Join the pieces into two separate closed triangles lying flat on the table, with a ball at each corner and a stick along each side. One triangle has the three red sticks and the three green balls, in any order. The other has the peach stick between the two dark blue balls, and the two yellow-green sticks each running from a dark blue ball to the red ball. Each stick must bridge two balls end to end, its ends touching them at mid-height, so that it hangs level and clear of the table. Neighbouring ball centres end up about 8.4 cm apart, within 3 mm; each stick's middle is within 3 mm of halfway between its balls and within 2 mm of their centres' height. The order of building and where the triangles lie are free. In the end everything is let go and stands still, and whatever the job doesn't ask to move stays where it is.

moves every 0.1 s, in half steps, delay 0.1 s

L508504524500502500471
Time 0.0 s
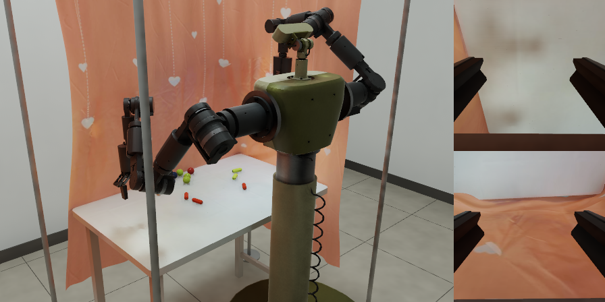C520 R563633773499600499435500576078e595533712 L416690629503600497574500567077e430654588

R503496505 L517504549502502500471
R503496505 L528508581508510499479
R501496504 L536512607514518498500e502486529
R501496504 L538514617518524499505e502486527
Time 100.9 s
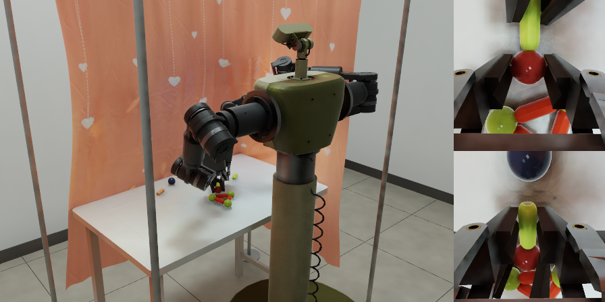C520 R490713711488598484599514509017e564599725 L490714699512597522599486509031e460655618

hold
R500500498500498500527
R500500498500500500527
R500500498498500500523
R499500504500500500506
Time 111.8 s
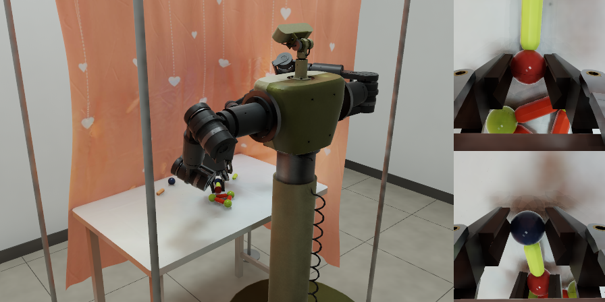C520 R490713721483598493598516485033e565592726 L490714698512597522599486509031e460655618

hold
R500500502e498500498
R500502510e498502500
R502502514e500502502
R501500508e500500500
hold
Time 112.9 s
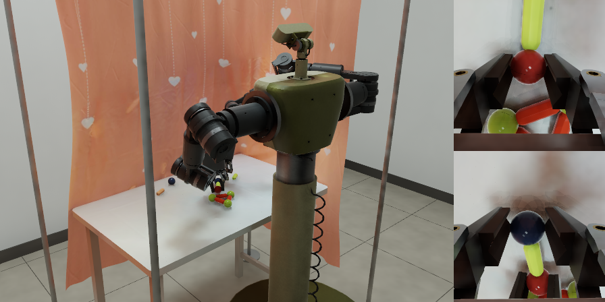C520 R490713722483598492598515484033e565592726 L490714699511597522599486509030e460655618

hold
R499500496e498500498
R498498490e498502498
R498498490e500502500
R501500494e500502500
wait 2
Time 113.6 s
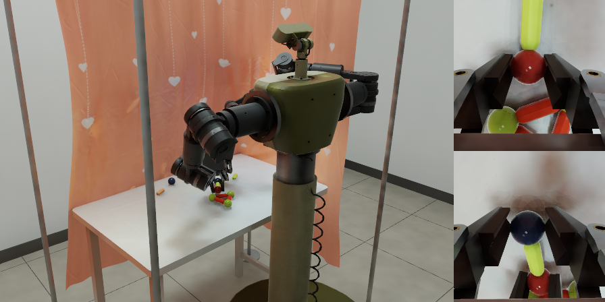C520 R490713721483598493598516485033e565592726 L490714699512597522599486509030e460655618

hold
hold
R500504500 L500504500
R500508500 L500508500
R498508500 L500506500
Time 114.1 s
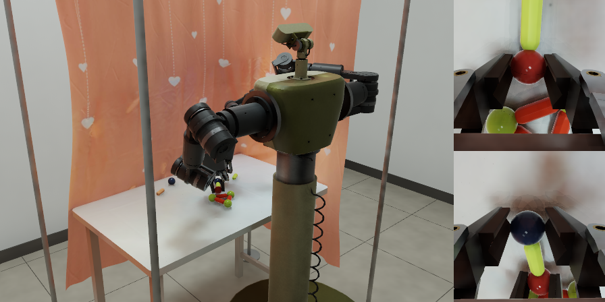C520 R490713722483598493598516485033e565592726 L490714699512597522599486509030e460655618

R500506500498500500490e506522513 L500506500
Re508520513
hold
hold
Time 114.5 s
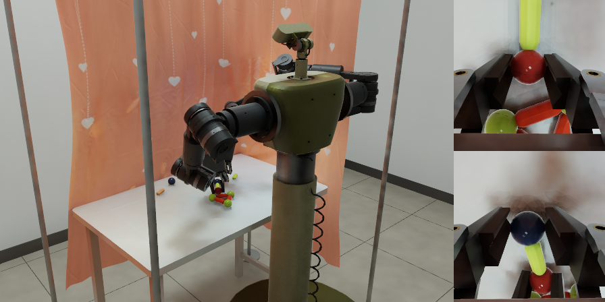C520 R489714722483598492598516485033e566595728 L490715699512597522599486509030e460655617

hold
R500500500500500500514 L500500500500500500514
R500500500500500500511 L500500500500500500513
R500502500500500500508 L500500500500500500510
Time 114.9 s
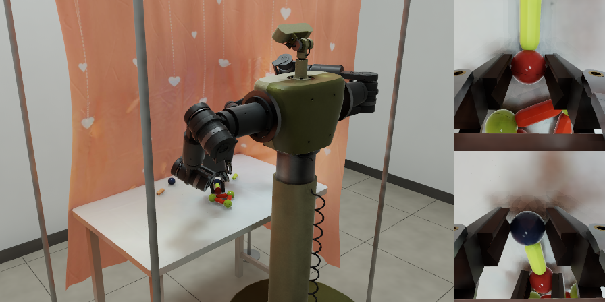C520 R489714722483598492598516485038e566595728 L490715699512597522599486509036e460655617

hold
hold
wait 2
R504500501489548490500 L497476495
R508502499478596482500 L494454489
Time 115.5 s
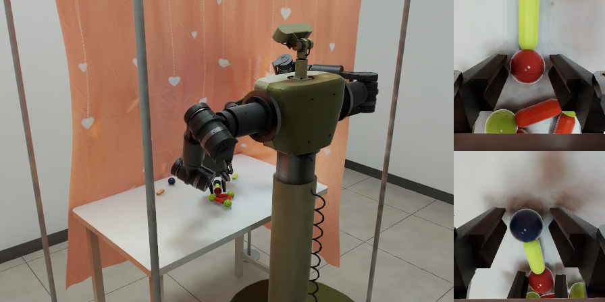C520 R489714722484598492596514476042e566595728 L490714698512597522599486509041e460655617

R504500499487558490500 L463442480499508504500
R502500498498508498500 L433434475501514506500
Re506514511 L407456475501516508500
Re508516513 L390480477498520510500
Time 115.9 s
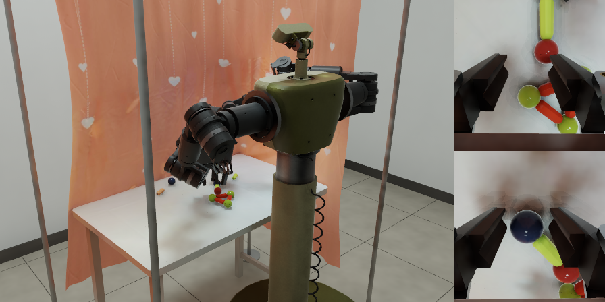C520 R490714721487599489584505445042e565598726 L480703694510597522599490501041e453651617

L382492476498520510500
L382498478500518510500
L388508477498516510500
L398512480499514508500
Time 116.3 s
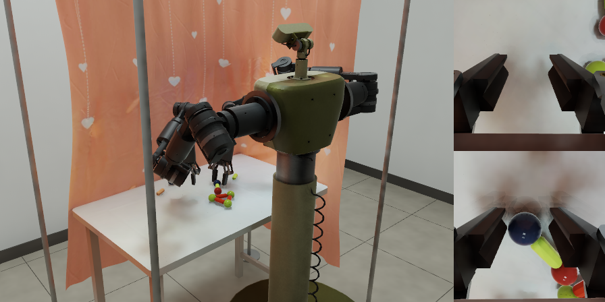C520 R491715721487599489584505445042e565599727 L455702689505598519599498485041e439647610

Re508516511 L416512483499508504500
Re508518513 L431510485
L453506491
L468504495
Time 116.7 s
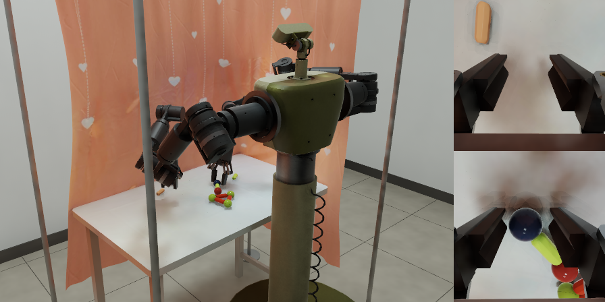C520 R490715721487599489584505446042e566601728 L438704686504598519598500480041e432644605

L484502498
hold
hold
hold
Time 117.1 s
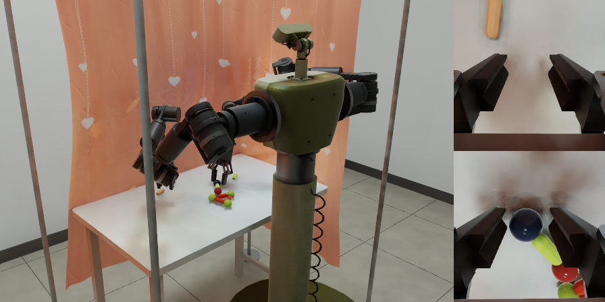C520 R490714721487599489584505446042e566601728 L435705685504598518598500480041e430644604

hold
hold
R500502500e498496498
R502504498e492486489
